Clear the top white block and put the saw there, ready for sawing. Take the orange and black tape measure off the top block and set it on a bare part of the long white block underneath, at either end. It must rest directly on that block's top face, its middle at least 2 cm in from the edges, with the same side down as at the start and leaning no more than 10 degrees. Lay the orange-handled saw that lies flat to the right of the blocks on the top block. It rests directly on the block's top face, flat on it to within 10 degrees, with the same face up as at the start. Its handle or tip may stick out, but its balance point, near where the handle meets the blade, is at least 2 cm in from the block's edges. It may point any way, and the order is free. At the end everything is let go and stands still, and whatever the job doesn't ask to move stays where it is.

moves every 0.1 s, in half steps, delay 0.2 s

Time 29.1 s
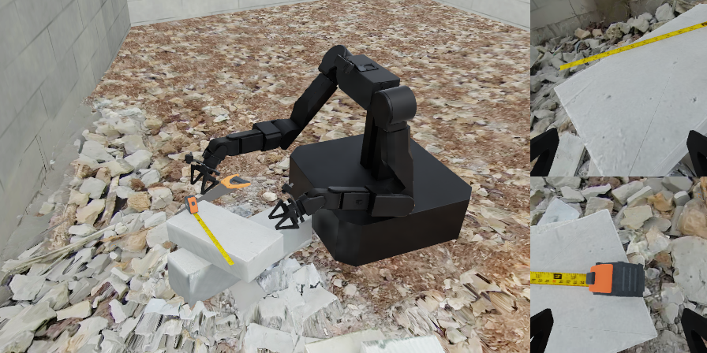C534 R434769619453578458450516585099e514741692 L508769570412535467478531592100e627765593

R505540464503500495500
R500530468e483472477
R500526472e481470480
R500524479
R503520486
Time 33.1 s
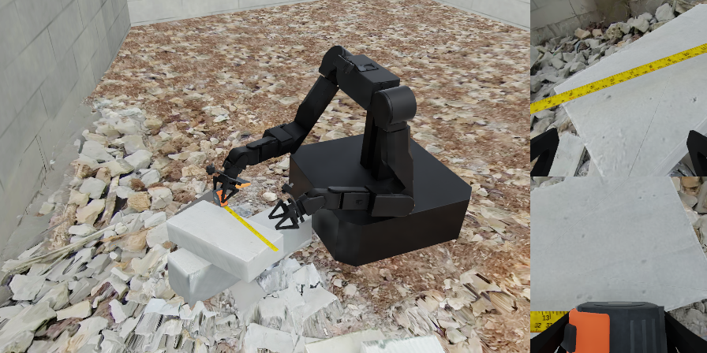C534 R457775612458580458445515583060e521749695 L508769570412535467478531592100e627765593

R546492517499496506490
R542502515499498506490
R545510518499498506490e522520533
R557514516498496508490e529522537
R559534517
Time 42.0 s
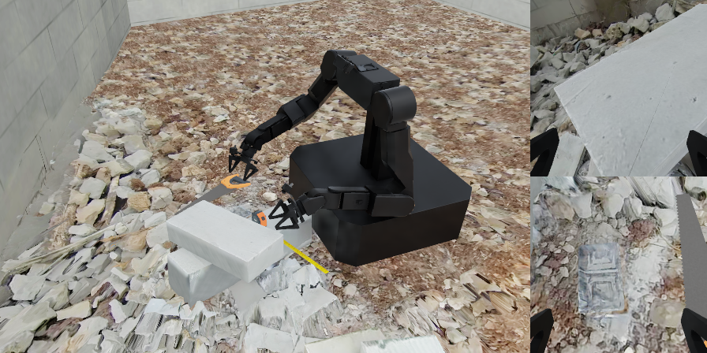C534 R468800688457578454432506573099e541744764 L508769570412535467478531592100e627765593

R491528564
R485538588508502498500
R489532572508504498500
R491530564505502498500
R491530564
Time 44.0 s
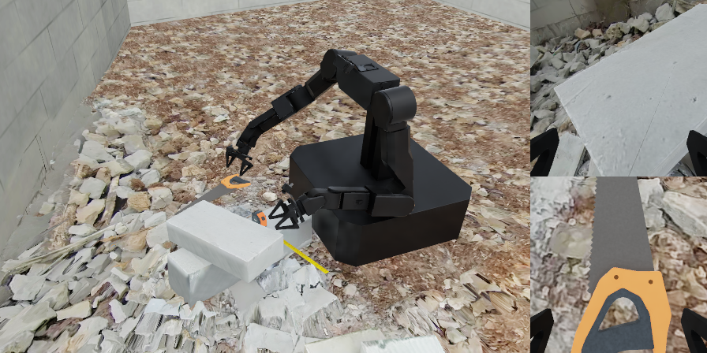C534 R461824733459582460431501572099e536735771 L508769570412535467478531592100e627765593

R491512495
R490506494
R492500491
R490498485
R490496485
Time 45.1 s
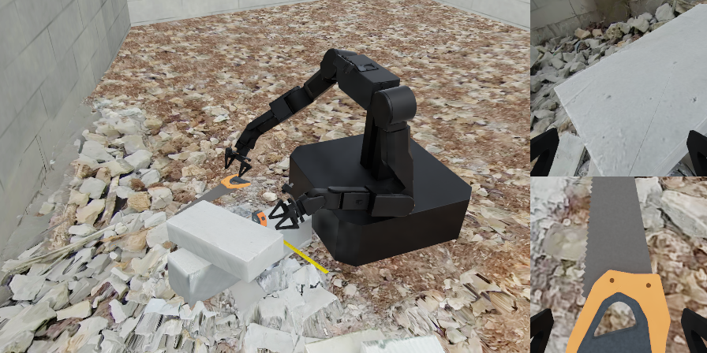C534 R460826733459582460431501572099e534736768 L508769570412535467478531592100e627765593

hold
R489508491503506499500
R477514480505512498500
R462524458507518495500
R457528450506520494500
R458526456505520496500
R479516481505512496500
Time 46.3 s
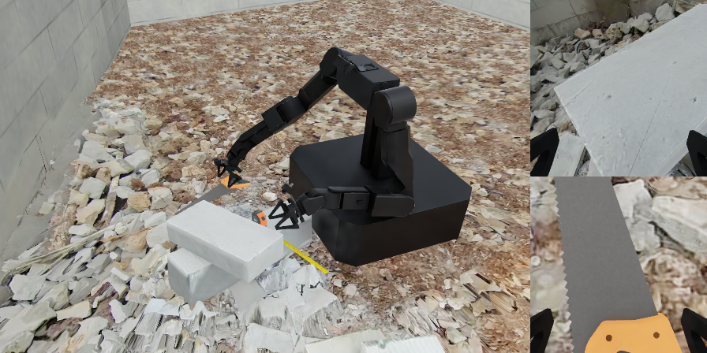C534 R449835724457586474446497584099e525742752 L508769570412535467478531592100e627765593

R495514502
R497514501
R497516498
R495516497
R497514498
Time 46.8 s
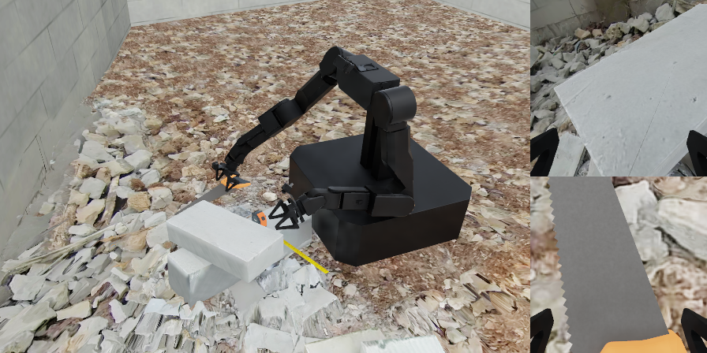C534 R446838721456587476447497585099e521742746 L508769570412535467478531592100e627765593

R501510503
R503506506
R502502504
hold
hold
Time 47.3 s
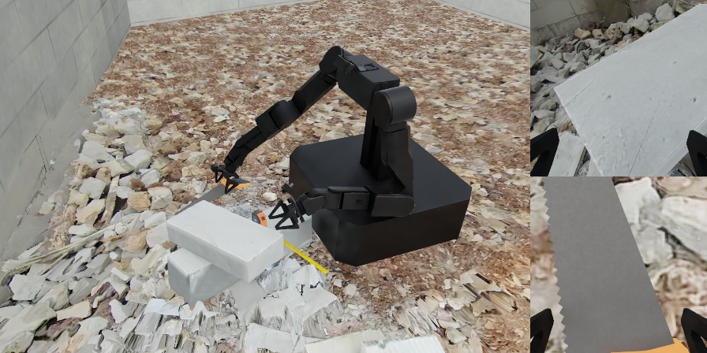C534 R446840721457587476448497585099e517741741 L508769570412535467478531592100e627765593

hold
R501504498499500497500
R502508497
R501512498
R503514499
R506516506
R504514509502504497500
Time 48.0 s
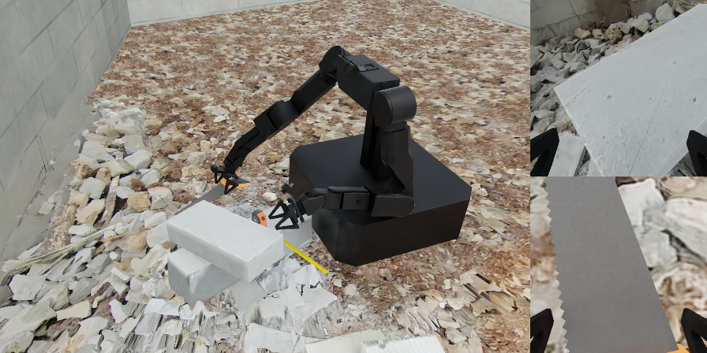C534 R445841720457587475447498585099e515740738 L508769570412535467478531592100e627765593

R507512511
R508510509
R503506506
R503506502
R503506502
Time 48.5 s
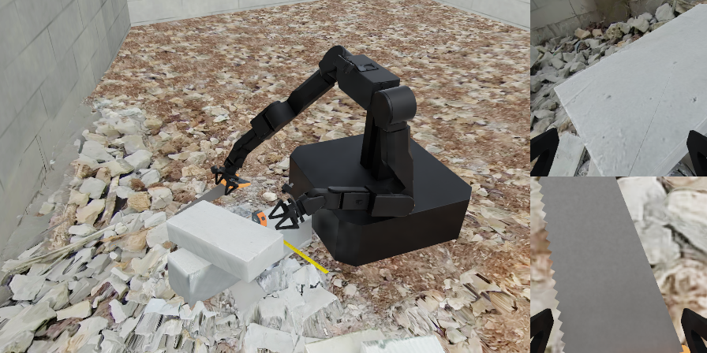C534 R446843720457587476448498585099e511738732 L508769570412535467478531592100e627765593

R502504501
R502504501
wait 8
R502502501
R505504503
R505504503500500500460
R505504503500500500460
R503502502500500500460
R503502502500500500460
R503502502500500500460
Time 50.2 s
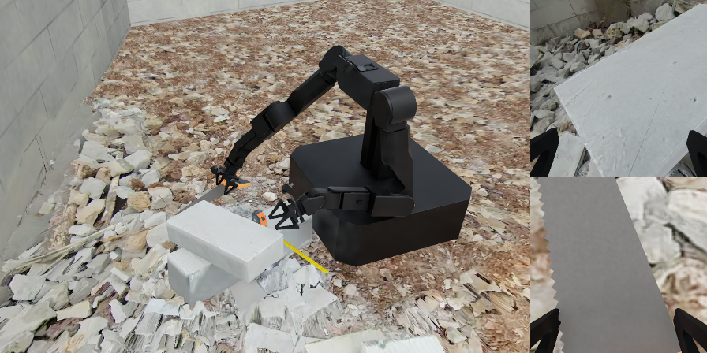C534 R446843720457587476448498585087e511738732 L508769570412535467478531592100e627765593

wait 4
R503488499
R504476500
R513450493494496503490
R505426496497496505460
R486420488495496509460
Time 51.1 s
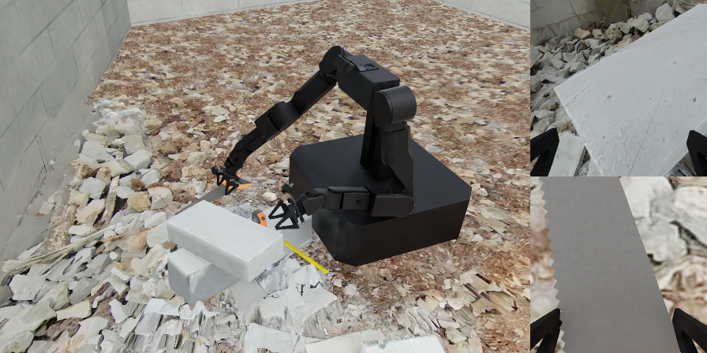C534 R448842719460589478449498586085e517741739 L508769570412535467478531592100e627765593

R476426482494496510460
R478454490495500509460
R491480500497500505460
R506500515500502500467
R500500500500500500483
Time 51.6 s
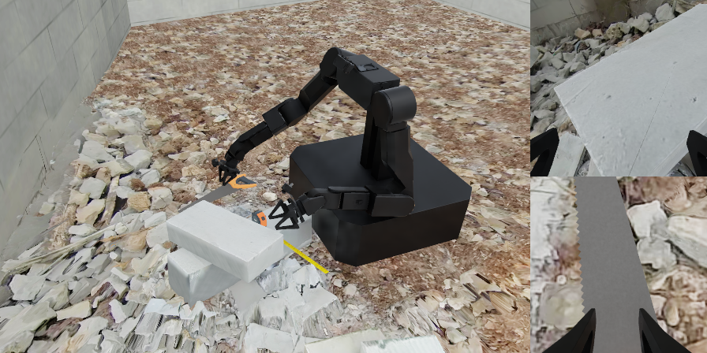C534 R448830716458587475447498585025e527743752 L508769570412535467478531592100e627765593

R500500500
hold
R497496505
R497498505
R500500509500498500520
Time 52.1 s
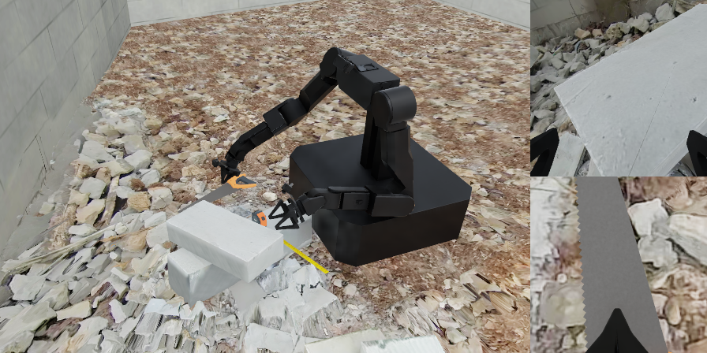C534 R448831716458587475447498585000e527743752 L508769570412535467478531592100e627765593

R502502513500496500520
R509510521501492498540
R515518531502488497540
R512524544504492498540
R501518547504496498540
R492506539503500499537
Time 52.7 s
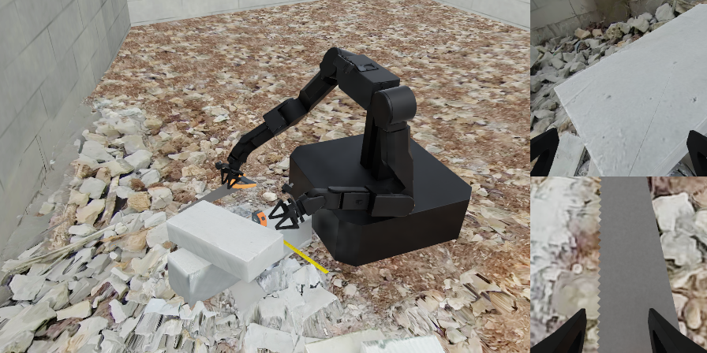C534 R453834715461587468439502579054e526743751 L508769570412535467478531592100e627765593

R483500530503502502524
R487502523503502502510
R488506521
R489506515
R491506516
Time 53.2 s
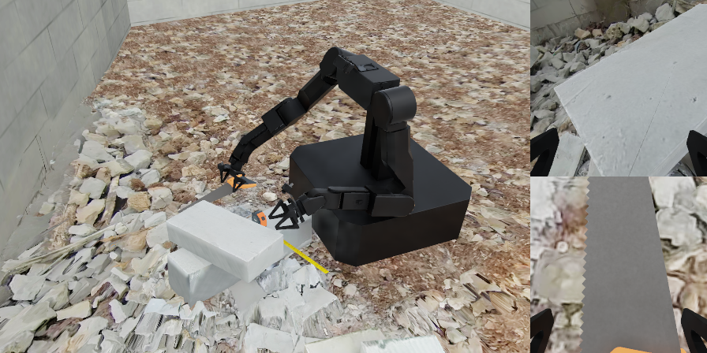C534 R454838720463587468438502578099e525742751 L508769570412535467478531592100e627765593

R494506506
R493504501
R490498494
R487494495
R489494496
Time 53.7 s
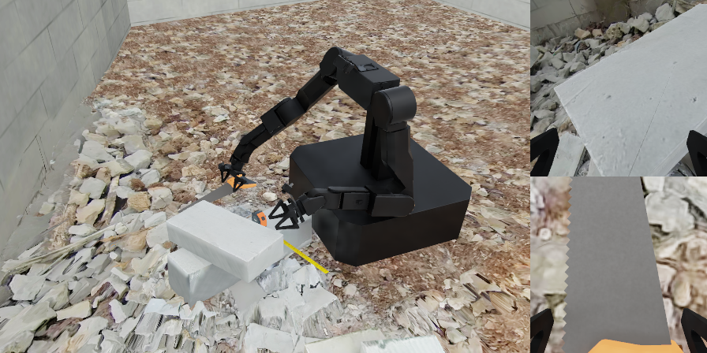C534 R454841723462588470438501579099e523742750 L508769570412535467478531592100e627765593

R489494496
R490494494
R491494495
R495498497
hold
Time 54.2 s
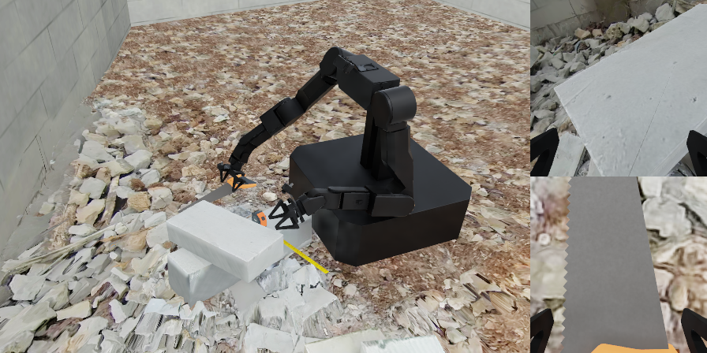C534 R453840723462587470439500579099e523741749 L508769570412535467478531592100e627765593

hold
hold
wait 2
R504502498500494500500
R507506492500488500500
R504510498502492501500
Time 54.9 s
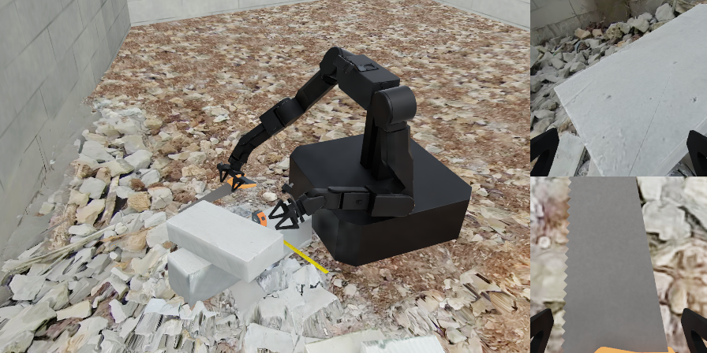C534 R453840722462587469438500578099e522741748 L508769570412535467478531592100e627765593

R500514500
R502512501
R502510504
R500508504
R500508504
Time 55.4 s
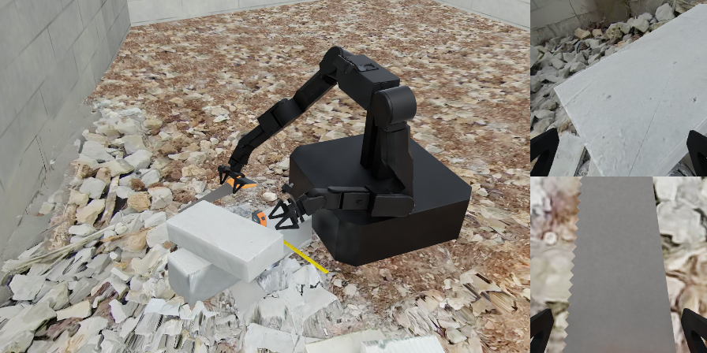C534 R453842721463587468434500575099e519741745 L508769570412535467478531592100e627765593

R500506500
R502506501
R502506504
R501504503
hold
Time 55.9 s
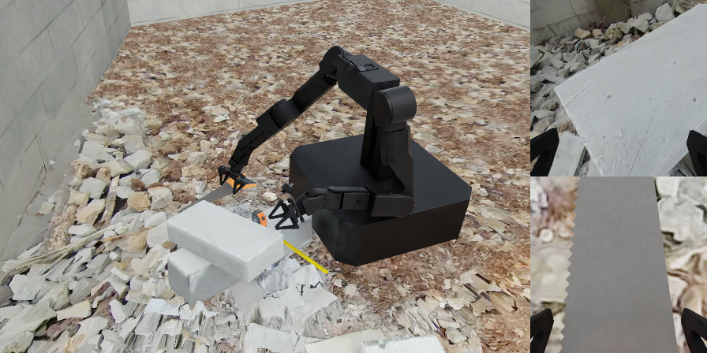C534 R453843721463587468434500575099e517740742 L508769570412535467478531592100e627765593

R500504500
hold
R500504500
hold
R501504503
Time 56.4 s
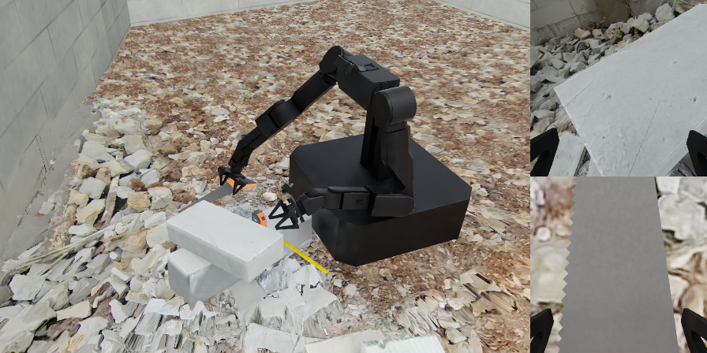C534 R453844721463587468434500575099e516740740 L508769570412535467478531592100e627765593

R500504500
hold
hold
hold
hold
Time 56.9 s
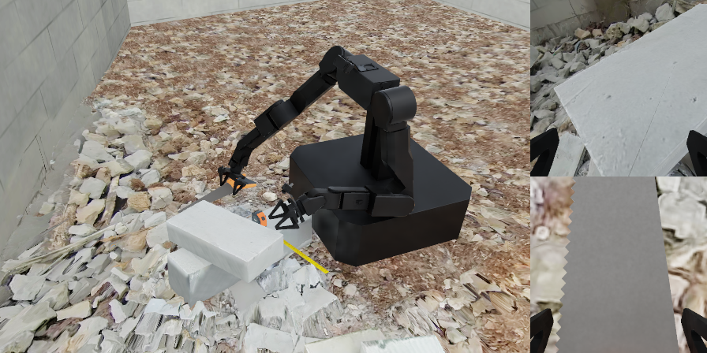C534 R453844722463587468434500575099e514739738 L508769570412535467478531592100e627765593

hold
R500500500
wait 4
R500498500
R500498500500500500460
R501500503500500500460
R499498502499500502460
R504502505500502500460
R502500504500500500460
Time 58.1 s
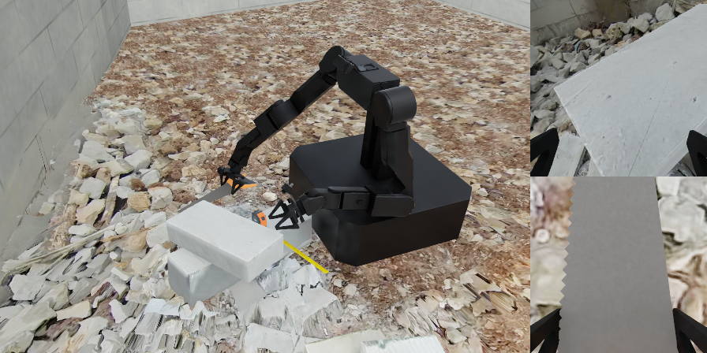C534 R453844721463587468434500575083e514739738 L508769570412535467478531592100e627765593

R501498494497500501460
hold
hold
R502500505
R501500507
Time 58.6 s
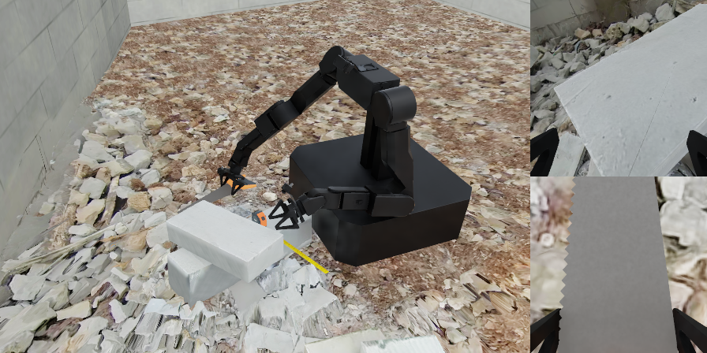C534 R453844720463587468434500575083e515740739 L508769570412535467478531592100e627765593

R501500507
R501500507
R501500507
R501500507
R501500507
R500500504
R500500504
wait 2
R500498500
R500494500
R499488497
R494482494
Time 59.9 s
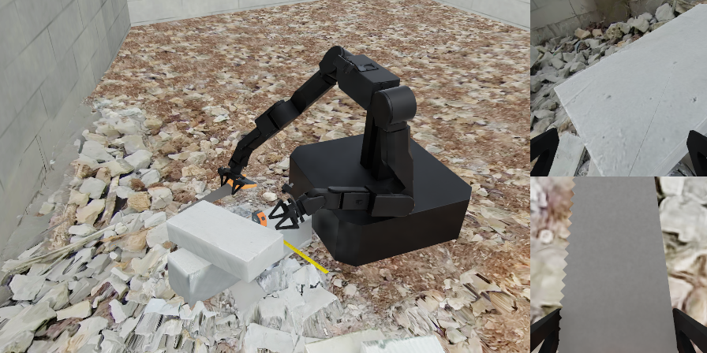C534 R454844721464587468434500575083e516740740 L508769570412535467478531592100e627765593

R491472488
R487466486
R490462485495496504490
R491460488
R491470488
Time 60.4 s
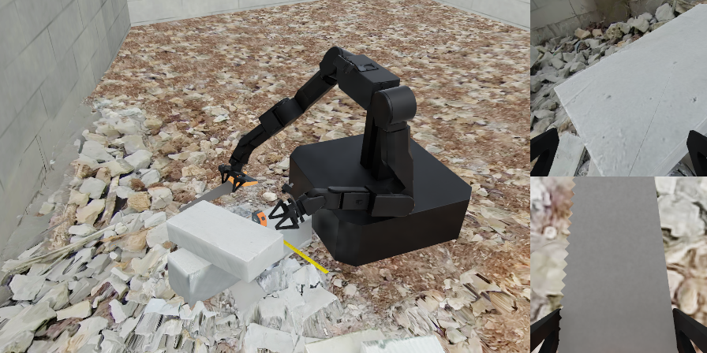C534 R454841722464588469435500576083e521741748 L508769570412535467478531592100e627765593

R492482486
R492494486
R495496488
R496498491
R496496491
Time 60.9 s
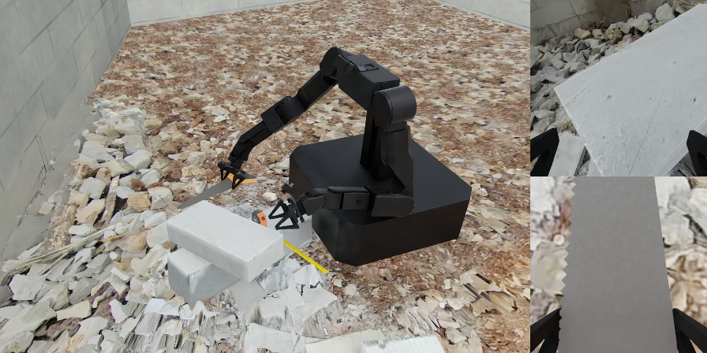C534 R454837722463587468434500575083e524741752 L508769570412535467478531592100e627765593

R496498491
R494496490
R498498492
R501500494
R498500495
R498498495
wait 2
R498492496
R499484497
R498464483
R501452482
R498434467501496503490
R494420446498494503490
R492412417495492504490
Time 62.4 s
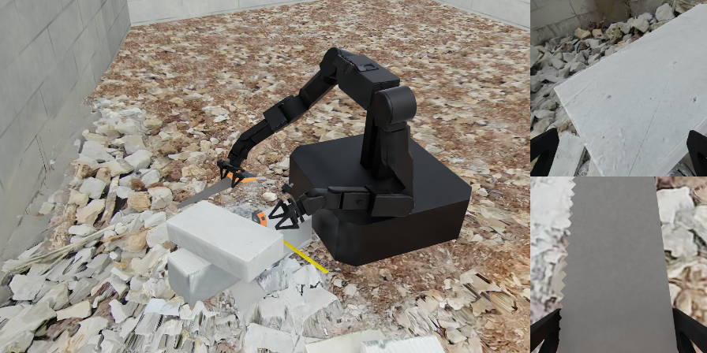C534 R454831717465588468435501576083e527741755 L508769570412535467478531592100e627765593

R493414407495492504490
R495418403495492504490
R500422399494492503490
R498420393494492503490
R499418384492492502490
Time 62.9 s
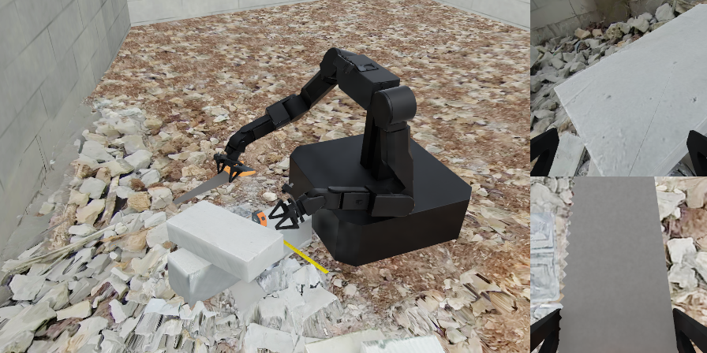C534 R453812701466588468432501574083e529741757 L508769570412535467478531592100e627765593

R486406382490492506490
R481398384491492508490
R484402385493492505490
R491408385494492503490e468510434
R491412382493492505490e467508428
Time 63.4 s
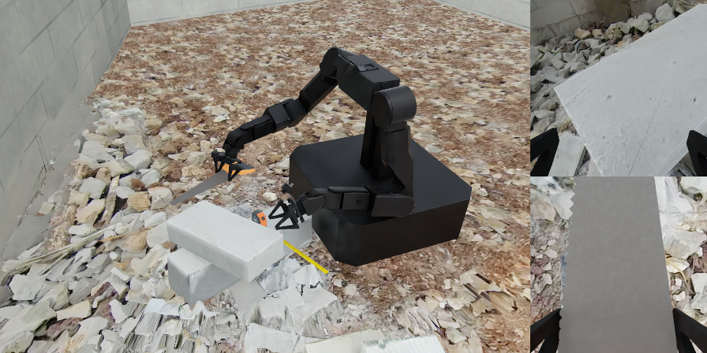C534 R453796680468588465430503572083e526744749 L508769570412535467478531592100e627765593

R491414382492492507490
R486428398494492506490
R488444408496492507490
R493462415498494503490
R495478419499494502490
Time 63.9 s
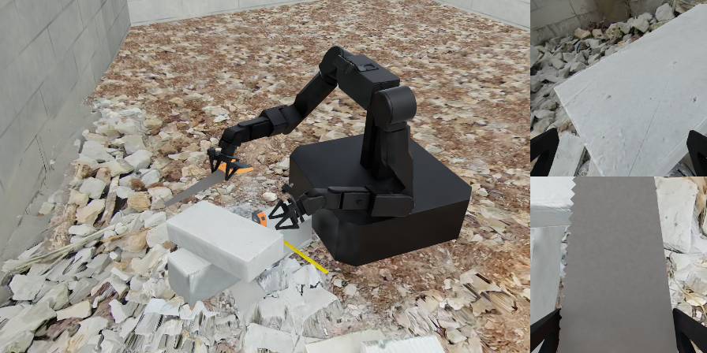C534 R453780656470586459427506568083e519745735 L508769570412535467478531592100e627765593

R492484417499494502490
R491490419500496500490
R489494446
R490492444500496500490
R488494440500496500490
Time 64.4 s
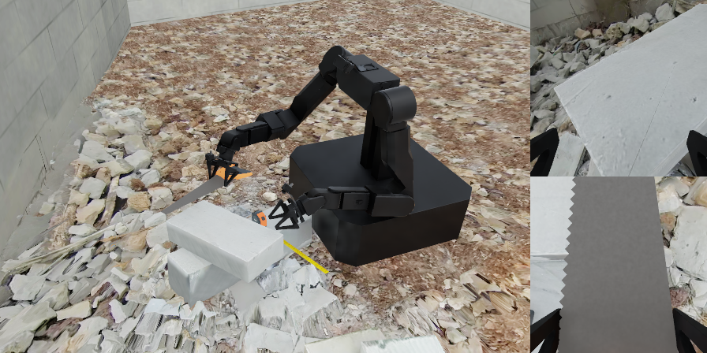C534 R453775638471585456424507564083e514744721 L508769570412535467478531592100e627765593

R488490420499496502490
R494488437
R495490440500494500490
R490494437
R486488419499496502490
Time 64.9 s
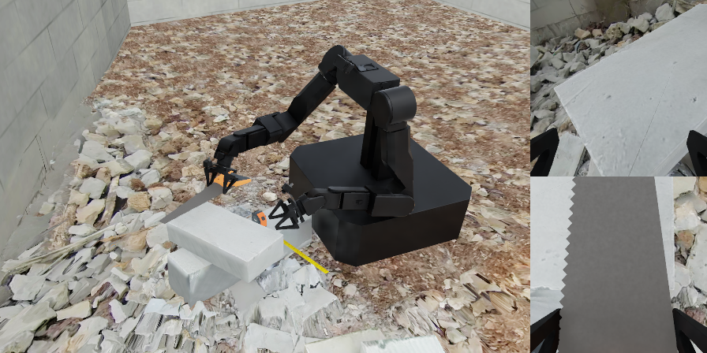C534 R453774624473584453422509561083e511742710 L508769570412535467478531592100e627765593

R495486435499494502490
R496490442500494500490
R489496439
R490494421500496500490
R498496414499494502490
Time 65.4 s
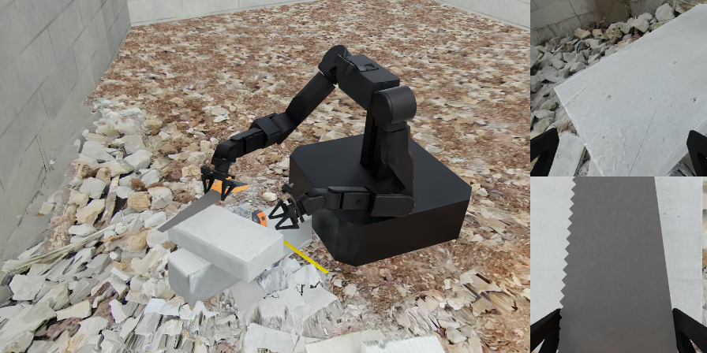C534 R452773611475584451420511559083e508737699 L508769570412535467478531592100e627765593

R495502431502496501490
R494512450
R492512470504498500490
R493512475
R492510477
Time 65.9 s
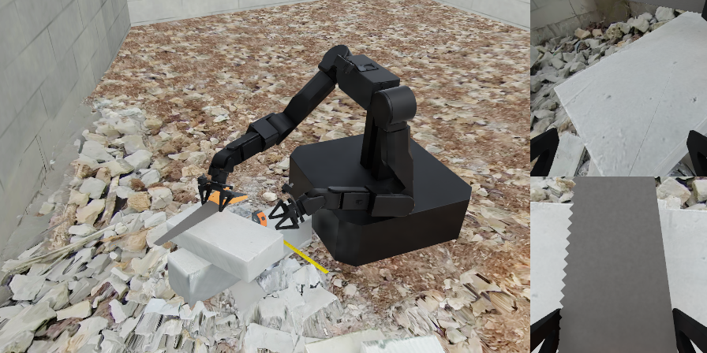C534 R452774595477583448418513556083e506730685 L508769570412535467478531592100e627765593

R495508476
R498504478
R496502482
R494498485e489470482
R494498485e488468480
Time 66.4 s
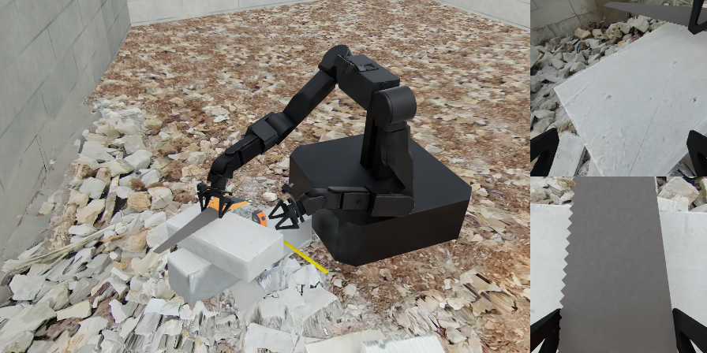C534 R451778591478583448418513556083e506726680 L508769570412535467478531592100e627765593

R491500488504496505490
R489500491
R495498493
R498494492
R498490492
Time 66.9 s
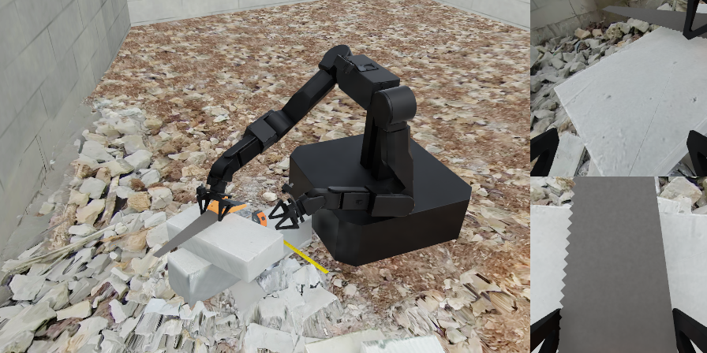C534 R451780589478583448418513556083e505722677 L508769570412535467478531592100e627765593

R496490491
R496490491
R496490491
R497488494
R498492496
hold
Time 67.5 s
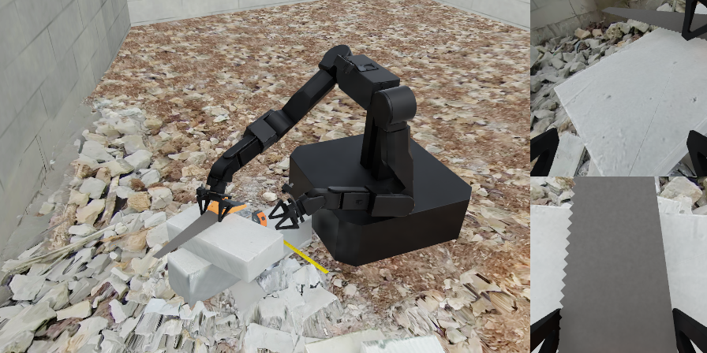C534 R451780589478583449418512556083e505722676 L508769570412535467478531592100e627765593

hold
R499504502
R499510502501500503490
R499510502
R501516503
R503516499
R503516499
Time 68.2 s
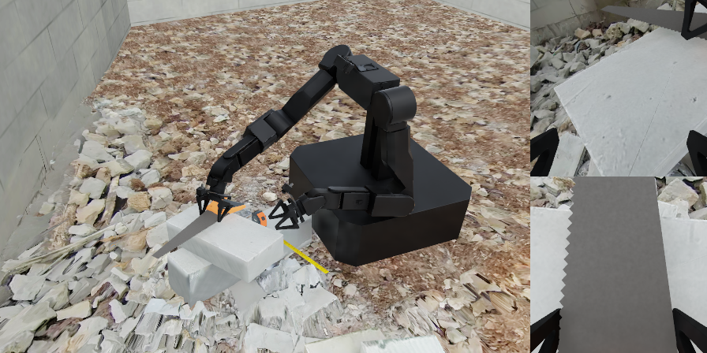C534 R450780589476583449417511555083e505721675 L508769570412535467478531592100e627765593

R500512500
R500510500
R499512502
R502512501
R502512501
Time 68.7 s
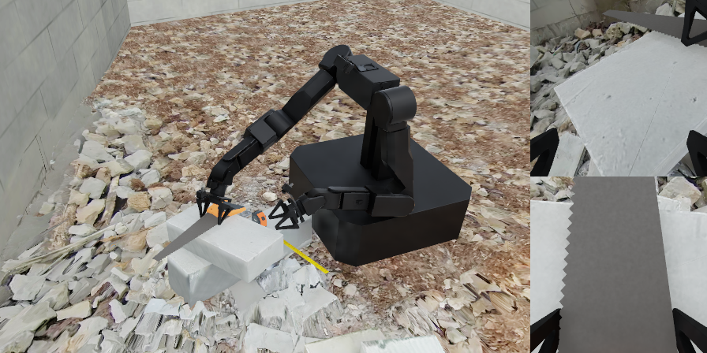C534 R450783589477583449417511555083e505720674 L508769570412535467478531592100e627765593

R502514501
R503518502
R506524506
R508526507
R509532508e502488485
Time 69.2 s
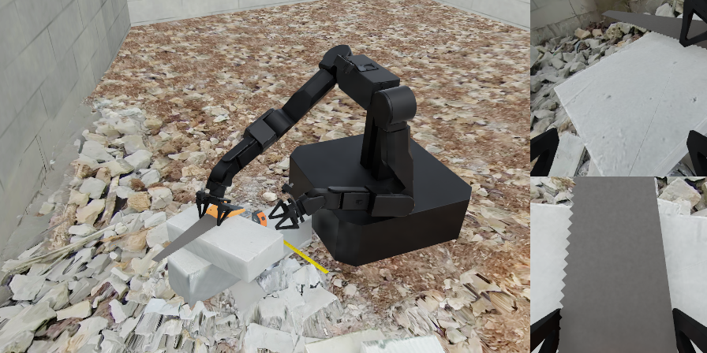C534 R450784588476582448417510555083e505718672 L508769570412535467478531592100e627765593

R509532508e502492488
R500500500500500500490
R500500500500500500490
R495506509
R496504507
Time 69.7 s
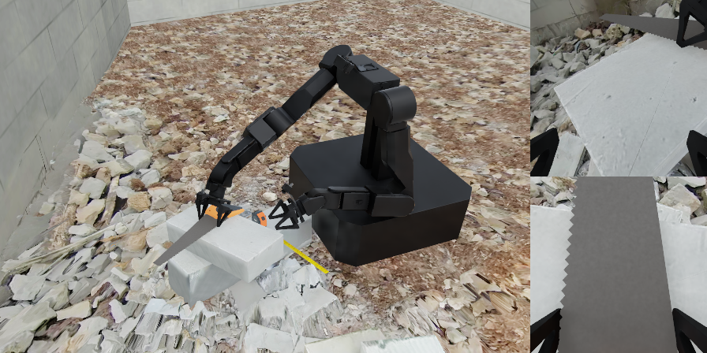C534 R449784587475582449415507553083e505715669 L508769570412535467478531592100e627765593

R496504507
R496504507500502500518
R496504507500502500518
R497504505500502500517
R503504502
